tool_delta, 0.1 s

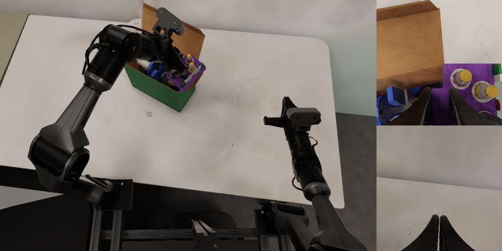R 311 663 322, -1 21 98, 100 0 1, 0. L -33 570 430, 45 77 46, 72 -1 -69, 16. Camera 878, 0 94 34, 100 0 0

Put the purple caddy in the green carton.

R500500500500500500500 L496461495512500486484
